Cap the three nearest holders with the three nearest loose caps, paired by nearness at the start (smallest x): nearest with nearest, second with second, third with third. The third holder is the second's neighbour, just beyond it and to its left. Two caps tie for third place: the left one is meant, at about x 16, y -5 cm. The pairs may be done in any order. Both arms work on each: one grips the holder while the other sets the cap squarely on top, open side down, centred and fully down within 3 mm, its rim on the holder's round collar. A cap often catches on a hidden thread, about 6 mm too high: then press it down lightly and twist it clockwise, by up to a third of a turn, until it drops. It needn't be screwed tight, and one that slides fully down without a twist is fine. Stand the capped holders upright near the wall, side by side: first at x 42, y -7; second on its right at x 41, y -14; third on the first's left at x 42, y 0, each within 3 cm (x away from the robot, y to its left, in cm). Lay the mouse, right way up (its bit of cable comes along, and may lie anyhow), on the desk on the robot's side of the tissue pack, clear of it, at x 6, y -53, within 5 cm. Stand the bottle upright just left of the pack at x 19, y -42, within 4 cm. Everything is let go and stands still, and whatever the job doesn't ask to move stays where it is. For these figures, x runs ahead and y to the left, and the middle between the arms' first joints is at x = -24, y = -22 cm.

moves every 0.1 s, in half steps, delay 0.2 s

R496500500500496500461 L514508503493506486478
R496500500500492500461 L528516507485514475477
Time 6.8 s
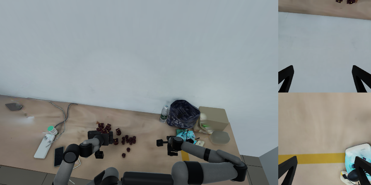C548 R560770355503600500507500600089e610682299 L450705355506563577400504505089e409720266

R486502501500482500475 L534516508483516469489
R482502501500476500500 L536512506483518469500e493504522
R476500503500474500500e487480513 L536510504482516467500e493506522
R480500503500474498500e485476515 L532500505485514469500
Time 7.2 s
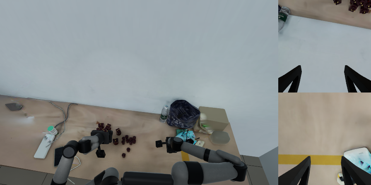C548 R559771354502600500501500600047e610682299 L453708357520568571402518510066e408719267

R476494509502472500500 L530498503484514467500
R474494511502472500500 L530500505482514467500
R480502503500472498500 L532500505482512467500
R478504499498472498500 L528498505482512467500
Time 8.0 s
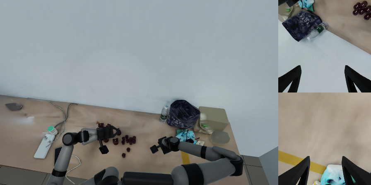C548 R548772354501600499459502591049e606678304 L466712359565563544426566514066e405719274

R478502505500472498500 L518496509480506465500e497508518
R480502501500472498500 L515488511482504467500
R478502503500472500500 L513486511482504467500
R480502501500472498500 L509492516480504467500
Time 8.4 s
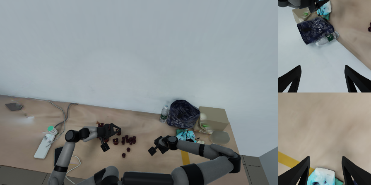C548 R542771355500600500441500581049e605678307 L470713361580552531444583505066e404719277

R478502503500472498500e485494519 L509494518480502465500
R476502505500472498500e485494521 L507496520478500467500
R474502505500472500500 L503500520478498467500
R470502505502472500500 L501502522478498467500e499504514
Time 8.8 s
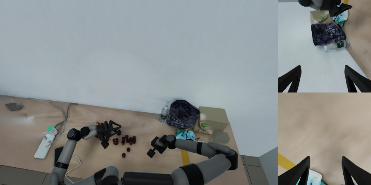C548 R537772354500600500428500569049e603678309 L471713364589537525463593495066e403718279

R470504505502472500500 L499504524477498469500
R468504505500472498500 L495496526479496469500
R466504508500472498500 L491498530479492469500
R462504510502472500500 L493514530477492469500
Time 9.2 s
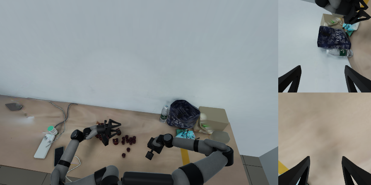C548 R531772354499600499415499553049e600678313 L472716368596521520484596477066e403718281

R460506506502472500500 L489516531477492471500
R460508506502472498500 L487520531475492473500
R458508504500472498500 L487522529475490473500e499496512
R454508504500472500500 L487528529475488473500e499496514
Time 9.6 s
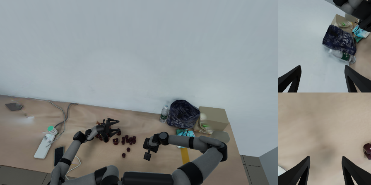C548 R524773355499600500406499535049e597681319 L470719374597504524506592460066e402716284

R452510506500472500500 L481524531477486473500
R450512504500472500500 L477528533475484475500
R448512504502472500500 L481538527473484479500
R446512504502470500500 L479542525475484479500
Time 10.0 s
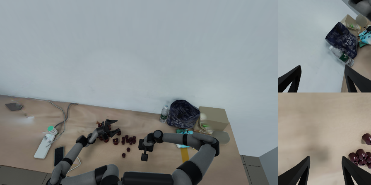C548 R513775355499600499401499513049e590685326 L467728380594491534528577442066e401714288

R446512504500470500500 L475548525473482479500e504518502
R446512504500472500500 L475540525477482481500
R446512504502474500500 L475546517477482483500
R448512504502474498500 L474562511473480483500
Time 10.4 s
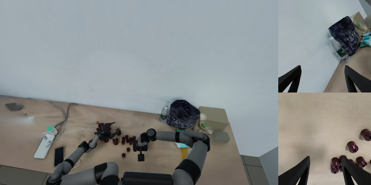C548 R503777355499600499400499492049e582689333 L463740384587487547545558432066e402714290

R466506504500482498500 L480540507483486489500
R466506504500484500500 L480540503484486491500
R462508506502480500500 L474552503477482489500
R466508506502482500500 L478546501480486491500
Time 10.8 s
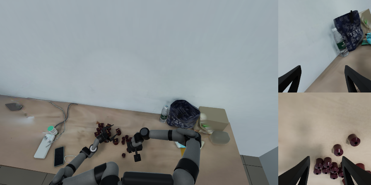C548 R494779355500600499403499476049e574693338 L459750385581488557556543429066e403719287

R462504502500482502500 L480552495480486493500
R460508506500482500500 L474556495480482493500e503514482
R462508504500484500500 L478550495482484493500e503514482
R460508500500484502500 L479556487480486493500
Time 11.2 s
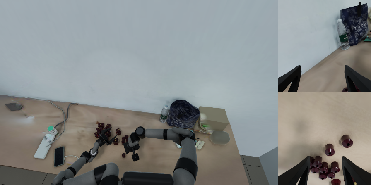C548 R488781356500600499407500463049e567695340 L456761384574493567565530430066e403720285

R462514504502484502500 L473556485478482493500
R464514504502486502500 L473554485480482495500
R462516500498488502500 L477560477478486497500
R464522502498490502500 L475556475478484497500
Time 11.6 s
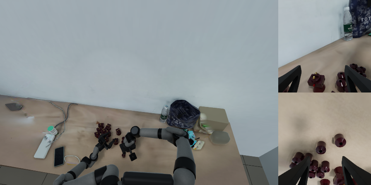C548 R482783356502600500412502453049e560698342 L451772381567501575573517434066e403721282

R466524502500492502500 L475554475480484499500
R476514499 L485534485488490501500
R482514499 L487524489490492500500
R488518501 L485522489490492498500
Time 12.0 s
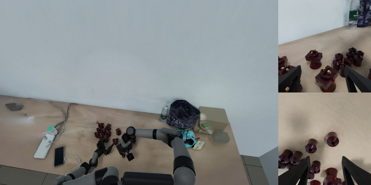C548 R476787356501600500415501447049e553702343 L447784376559511580579507440066e403719282

R486518501 L487522487490492498500
R486514499 L489520486492494498500e499490512
R488512499 L490514490494494500500
R492512498 L488498505
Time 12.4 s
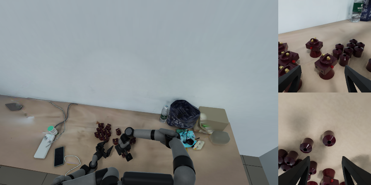C548 R473789357501600501415501447049e550704343 L445790372556518581582502443066e402718283

R494510498 L492492510502496502500
R496510498 L494502500
R496510500 L494504498498498500500
R496510498 L496504498
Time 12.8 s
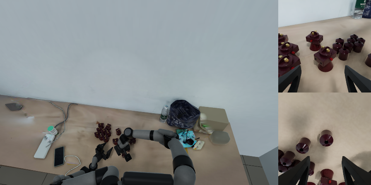C548 R472791357500600501415501447049e549705343 L444792371554520582584500445066e402717284

R496510498 L494506496498496500500
R496508498 L494504498
R500506498 L496502500
R500504498 L498498504
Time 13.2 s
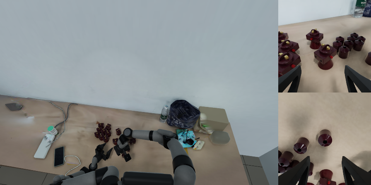C548 R471792357500600501415501447049e548706342 L443793370553521582584500446066e402717284

R500504498 L498496504
R500504498 L498496504
R500504498 L498496504
L498496504
L498498502
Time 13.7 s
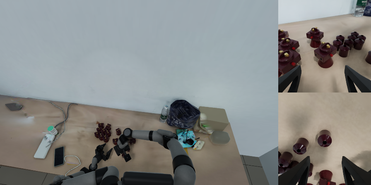C548 R471792357500600500415500447049e548706342 L443793370552522582584500446066e402717284

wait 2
R504514498
R506530496
R508546494
R506550494
R502544494
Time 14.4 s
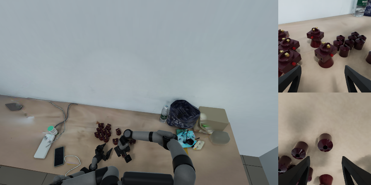C548 R472795356500600500416500446049e547708342 L443793370552522582584500446066e402717284

R498538496
R496526498
R496518498
R496508500
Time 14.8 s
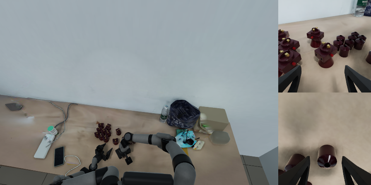C548 R473805355501600500416501446049e546713341 L443793370552522582584500447066e402717284

hold
R498500502500500500460
R498498502500500500460
R500498500500500500466
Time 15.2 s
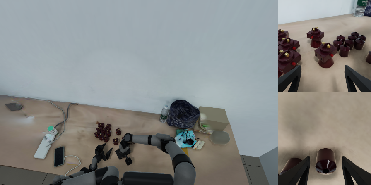C548 R473807355501600500416500446049e545714340 L443793370552522582585500447066e402717284

R500498500500500502474
R502500502500500500474
R500500502500500500474
R502476502 L504500504500494500500
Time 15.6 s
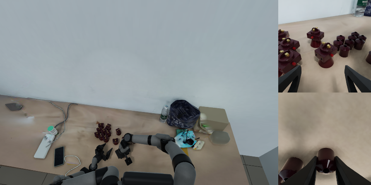C548 R472807355500600500416500446028e545714340 L443793370552522582585500447066e402717284

R504450502 L506502506500486500500
R502430504 L518506507500478500500
R505424512 L524508509500474500500
R507446512 L522504505502480498500e511530483
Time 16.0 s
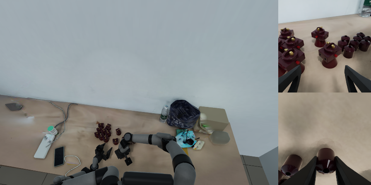C548 R472801353499600498417498445028e547711341 L442794371545522587589500454066e403718283

R525452513502494498490 L518504507502478498500e515536479
R543448516502486498490 L519502515502474502500
R537454516502488500490 L519496513504480500500
R543464516502484500490 L520502505502482498500
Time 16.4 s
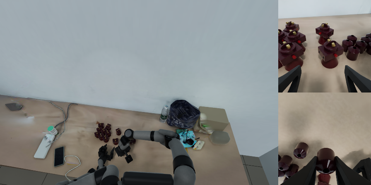C548 R474790354500600499418499442028e551704342 L445796372528523593596500471066e406726278

R555466512498476500490 L516506507502478500500e562582415
R565462521500474500490 L522508501502476498500
R567462527502476500490 L522518495498476496500
R567464519502474500490 L518508503500474498500e605578435
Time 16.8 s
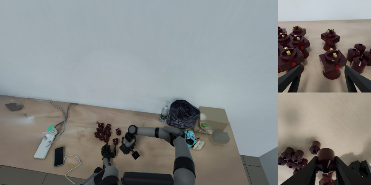C548 R484783356500600499428499431028e557698342 L448796375514522597599501486066e414738267

R567464519502474500490 L514500509504474500500e616574445
R541478514500486500490 L520506509502470498500
R516492507 L522512509500468498500
L515510517502474498500e622548492
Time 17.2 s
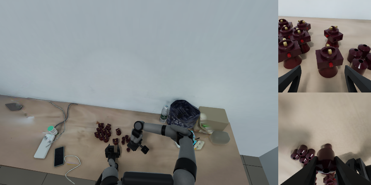C548 R496777360500600500441500420028e565694341 L452799376496522597600501504066e434753256

L503510524502480500500e591534510
L499512530498492500500
L500504536
L497498532e543514518
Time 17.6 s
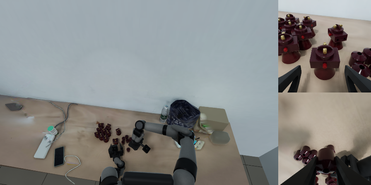C548 R497777360500600500441500419028e566693341 L454801379481522596598499520066e455761254

L499504520e556514507
Re496488500 L500506506
Re496488500 L502508500
L500506500498502502460
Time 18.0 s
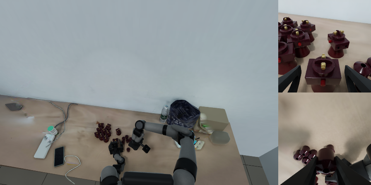C548 R497776360500600499441499419028e566693341 L453800384480521596598499520066e461764258

L502504500500502502460
L502502500500500502460
L502502500500500502460
L500502500500500500460
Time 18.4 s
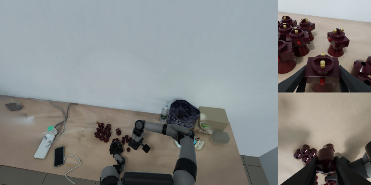C548 R497776360500600499441499419028e566692341 L453801384481522596598499520047e462764258

L500502498500500500460
L502486500
L502468500
L500452498e535498482
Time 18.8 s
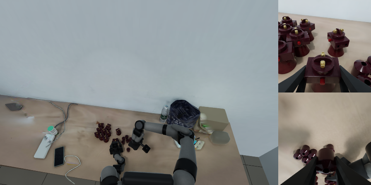C548 R497776360500600500441500419028e566692341 L453801384481521596598500520047e463764258

L500444500e545500484
L496454500
L496472500
L498474502
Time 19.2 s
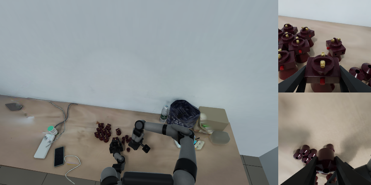C548 R497776360500600500441500419028e566692341 L454794384481522596598500520047e467764255

L498474500e528500495
L498470502e534500496
L496474500
L496480500
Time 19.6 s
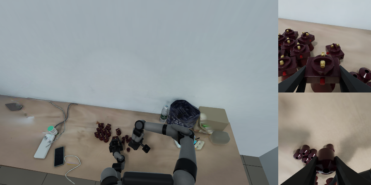C548 R497776360500600500441500419028e566692341 L454790384481522596598500519047e470764254

L498480500
L498480500
L498480502e516500499
Re496490500 L498480502e518500499
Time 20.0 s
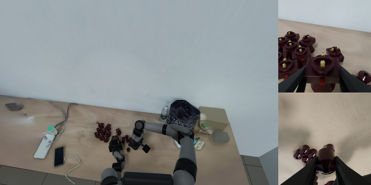C548 R497776360500600500441500419028e566692341 L454787384481522596598499520047e472763254

Re496488500 L498484500
L500488500
L500492502
L500492502
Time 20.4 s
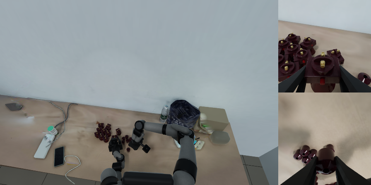C548 R497776360500600499441500419028e565690341 L454785384481522596598500520047e474763254

L500492502
L500492502
L500492502
L500494500
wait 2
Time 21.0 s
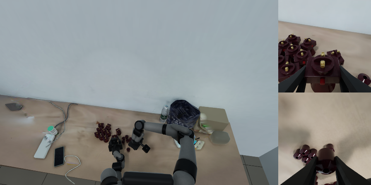C548 R497776360500600500441500419028e565690341 L454785384481522596598500520047e474763254

hold
hold
L506502498500508500490
R498498500 L510500494500516500490
R496496500500498500490 L513500487500528500490
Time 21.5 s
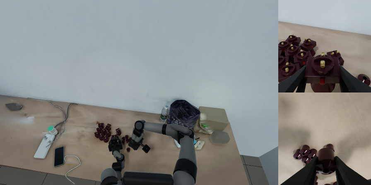C548 R497776360500600499441499419028e565690341 L454784384482522596598500519047e474763253

R496496500500496500490 L521500483500538500490
R494494498 L525500483500540500490e429486473
R494492498500494500490 L525498483500540500490e425484479
R490488498500492500490 L525498483500542500490
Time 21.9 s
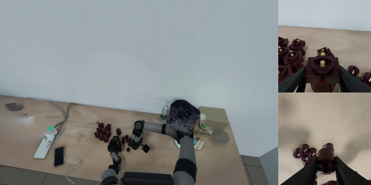C548 R496776361500600500442500419028e565690341 L457785382502522597600500498047e468762250

R488488499500492500490 L525498483502540500490
R484484501500492500490 L525498483502540500490
R486484503500490500490 L525498483500540500490e434482501
R484482503500488500490 L521504481498540500490e430480505
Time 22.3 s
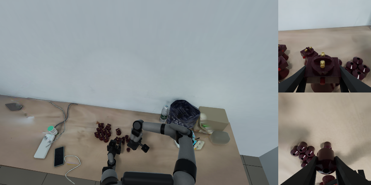C548 R495774360500600500446500416028e563690342 L462784379529522593595500470047e456759247

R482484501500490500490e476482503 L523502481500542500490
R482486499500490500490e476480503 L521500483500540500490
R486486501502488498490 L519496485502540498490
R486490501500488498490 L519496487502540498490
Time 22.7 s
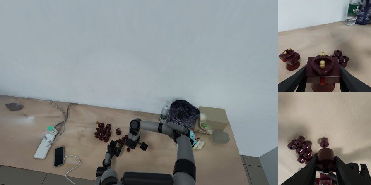C548 R492772360500600500451499413028e560689342 L467785375552522582585499447047e446756247

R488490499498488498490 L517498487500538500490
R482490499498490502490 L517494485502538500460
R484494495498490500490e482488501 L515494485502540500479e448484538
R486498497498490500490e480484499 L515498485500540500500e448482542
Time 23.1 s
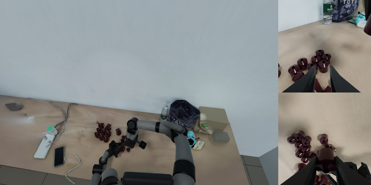C548 R489770361501600501458502409028e556687343 L472785371574522564566498425021e438754251

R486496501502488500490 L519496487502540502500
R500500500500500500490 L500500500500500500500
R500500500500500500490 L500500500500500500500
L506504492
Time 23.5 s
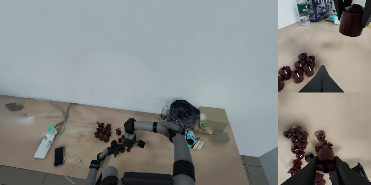C548 R486769361500600501464501407028e553686343 L476784367588522541543499410000e429751259

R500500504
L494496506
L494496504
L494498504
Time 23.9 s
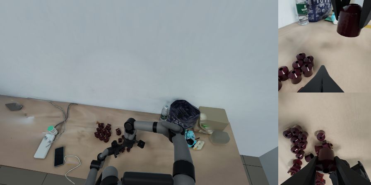C548 R486769361500600501464501407028e553686343 L477785366589522540541498409000e429751259

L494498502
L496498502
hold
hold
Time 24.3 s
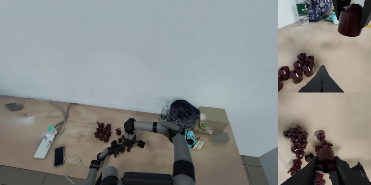C548 R486769361500600501464501407028e553686343 L477785367589522540541499409000e429751259

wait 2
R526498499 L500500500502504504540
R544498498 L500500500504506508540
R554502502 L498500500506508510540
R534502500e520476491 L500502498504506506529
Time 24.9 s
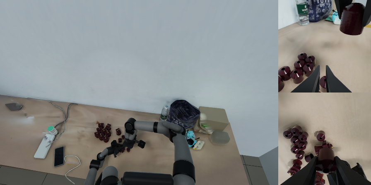C548 R488769361500600501465501406028e554686343 L477784367589522540541500409019e428751259

R512500497e500470494 L498506496509512514516
L498508494513520523507
R496498504 L496504496517526529500
L496504498517526529500
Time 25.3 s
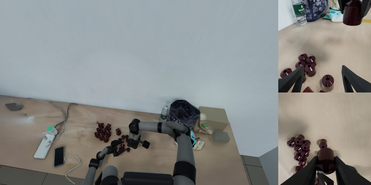C548 R494769360501600500464500407028e559683342 L476784367590526535535508406058e427750261

L494506498517524527500
Re492480496 L496506494515524527500
Re490476496 L496506494515526529500
L498504496517526527500
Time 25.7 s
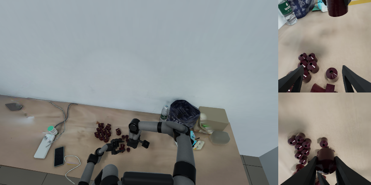C548 R493769360500600500464500407028e558682341 L475784367589539524515525404059e422747267

L496504498517526527500
L496508494515524527500
L494508494517524529500
L496506494517526527500
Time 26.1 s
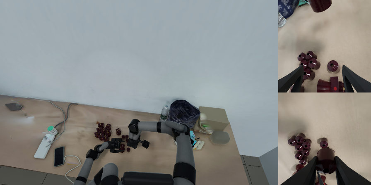C548 R494769360501600501464501407028e557680341 L474785366584552515494537407059e418744271

L498502496517526527500
Re494484496 L498502496517526529500
Re492484496 L498504494517526529500
L498504494517526527500
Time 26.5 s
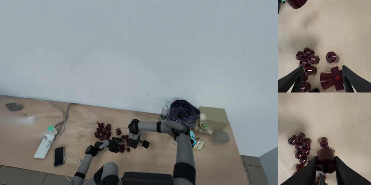C548 R493769361500600501464501407028e557680341 L473786366576564510474544414059e415741275

L496504496517526527500
L496504496517526527500
L496502496517526527500
L496504496517524527500
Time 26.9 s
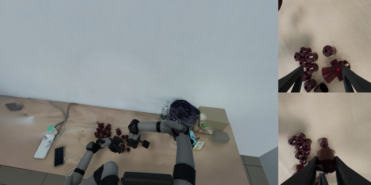C548 R494769361501600501464501407028e556678341 L472786365565576506452547426059e412738279

L496504496517524529500
L496504496517526527500
L496502496517526527500
L494502498517524527500
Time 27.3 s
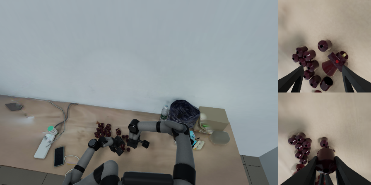C548 R493769361500600501464501407028e556678341 L471786365551586507432545442059e410735282

L496502498517524527500
L492502498517524529500
L494500498517524529500
Re496490498 L494500498517526527500e504506504
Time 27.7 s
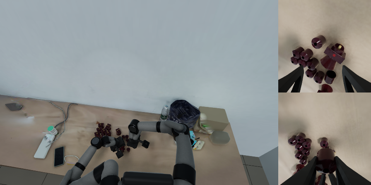C548 R493769361501600501464501407028e556678341 L469787365534593511414536462059e409732285

Re496490498 L494502498517526527500e508512502
L498500502519522525500
L500498500519524525500
L496498502519524525500
